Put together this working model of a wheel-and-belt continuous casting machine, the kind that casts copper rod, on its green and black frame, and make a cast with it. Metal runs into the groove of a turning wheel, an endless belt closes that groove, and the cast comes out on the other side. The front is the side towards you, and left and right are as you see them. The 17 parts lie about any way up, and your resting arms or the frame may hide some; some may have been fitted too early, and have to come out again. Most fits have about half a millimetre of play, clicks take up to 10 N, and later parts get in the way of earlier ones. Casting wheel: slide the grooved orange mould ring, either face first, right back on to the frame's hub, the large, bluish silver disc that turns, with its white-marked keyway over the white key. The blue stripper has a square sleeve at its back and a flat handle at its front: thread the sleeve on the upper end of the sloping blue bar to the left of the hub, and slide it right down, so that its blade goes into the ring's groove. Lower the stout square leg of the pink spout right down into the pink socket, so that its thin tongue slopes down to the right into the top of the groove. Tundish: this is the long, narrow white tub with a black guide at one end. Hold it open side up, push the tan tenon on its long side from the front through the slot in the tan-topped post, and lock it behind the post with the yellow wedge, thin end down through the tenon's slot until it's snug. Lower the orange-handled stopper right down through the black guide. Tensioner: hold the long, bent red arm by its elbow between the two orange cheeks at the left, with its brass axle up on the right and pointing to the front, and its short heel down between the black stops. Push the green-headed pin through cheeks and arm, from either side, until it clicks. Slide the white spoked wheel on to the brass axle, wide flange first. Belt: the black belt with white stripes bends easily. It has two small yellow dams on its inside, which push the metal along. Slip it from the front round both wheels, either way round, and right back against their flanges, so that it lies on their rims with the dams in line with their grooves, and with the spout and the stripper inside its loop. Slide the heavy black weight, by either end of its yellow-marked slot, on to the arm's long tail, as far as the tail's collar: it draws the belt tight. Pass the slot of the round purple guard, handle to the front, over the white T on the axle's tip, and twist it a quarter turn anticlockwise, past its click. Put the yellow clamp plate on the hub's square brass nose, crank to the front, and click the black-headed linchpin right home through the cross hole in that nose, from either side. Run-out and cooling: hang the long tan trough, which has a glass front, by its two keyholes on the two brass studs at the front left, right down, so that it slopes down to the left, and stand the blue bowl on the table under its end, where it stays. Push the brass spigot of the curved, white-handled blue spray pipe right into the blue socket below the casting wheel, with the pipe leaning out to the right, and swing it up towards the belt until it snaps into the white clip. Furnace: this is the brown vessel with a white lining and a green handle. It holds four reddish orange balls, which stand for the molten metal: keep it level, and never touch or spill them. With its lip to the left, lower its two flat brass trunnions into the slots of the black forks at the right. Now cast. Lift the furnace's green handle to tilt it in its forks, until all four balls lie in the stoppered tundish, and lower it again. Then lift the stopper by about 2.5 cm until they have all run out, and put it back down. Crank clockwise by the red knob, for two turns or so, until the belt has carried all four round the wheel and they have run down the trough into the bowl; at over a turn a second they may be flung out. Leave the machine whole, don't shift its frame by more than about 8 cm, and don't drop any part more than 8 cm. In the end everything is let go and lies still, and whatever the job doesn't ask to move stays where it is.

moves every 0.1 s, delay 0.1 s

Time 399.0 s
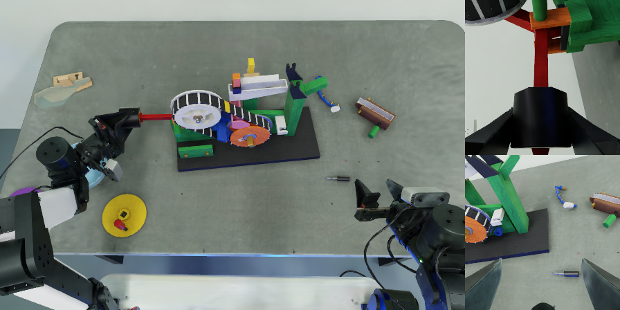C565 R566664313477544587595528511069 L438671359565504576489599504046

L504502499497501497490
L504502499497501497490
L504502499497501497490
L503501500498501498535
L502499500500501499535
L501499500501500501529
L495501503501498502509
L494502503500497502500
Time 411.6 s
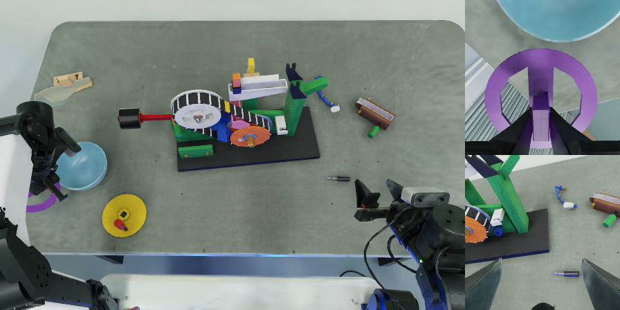C565 R566664313477544587595528511069 L385681320448585494566535434014

L515487507501502510490
L520485509503504511490
L528483513505506513490
L516486507503503510490
L516485506505503510490
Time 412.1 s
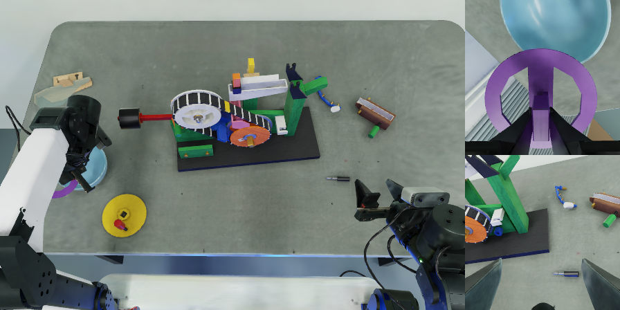C565 R566664313477544587595528511069 L398676326438578503557548433014

L521483507506504511490
L529481510508507512490
L515485506505504509490
L515485505506504509490
L521482505509505510490
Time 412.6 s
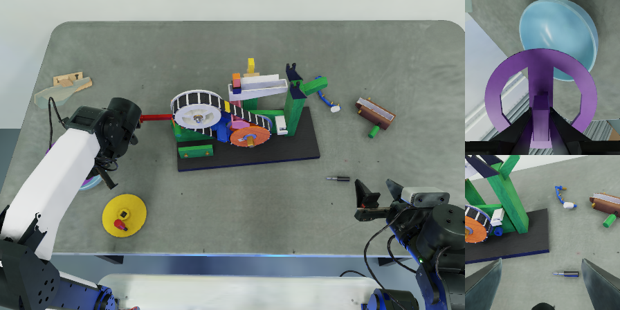C565 R566664313477544587595528511069 L409671329431570516547561436014

L528480506511507510490
L527479505512507509490
L527478505512508509490
L526479504512507508490
L526478502513507507490
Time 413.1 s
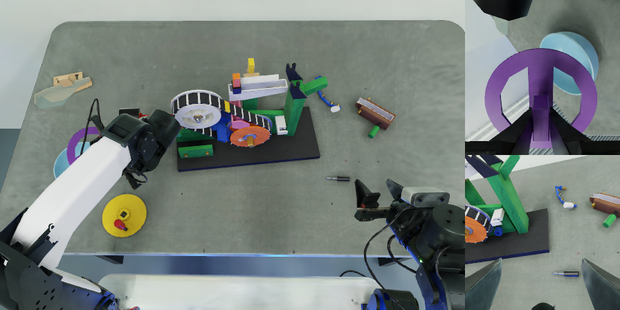C565 R566664313477544587595528511069 L426664331429560537534575443014

L527478501514508507490
L525479501513508506490
L525478499513508505490
L528477498514509504490
L525479498513508504490
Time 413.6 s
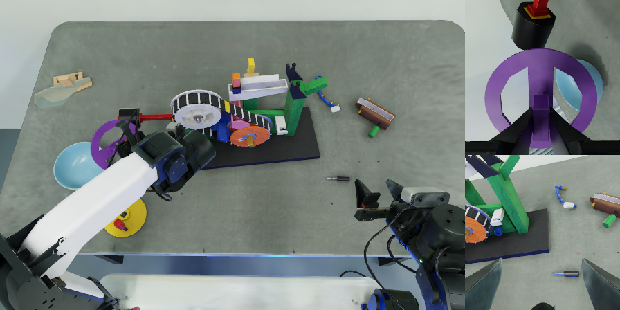C565 R566664313477544587595528511069 L441658330435549557525586455014

L525479497514508503490
L527478495515509503490
L524479495514509502490
L523478494514509501490
L526477492515510500490
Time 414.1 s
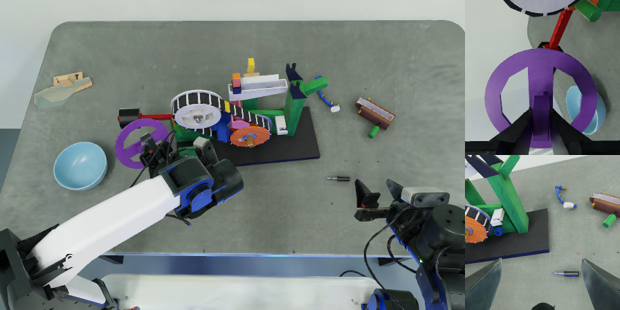C565 R566664313477544587595528511069 L455652327445539574522592468014

L523478493513509500490
L523478491513510500490
L527478489514511499490
L524480490513510499490
L524492496511509498490
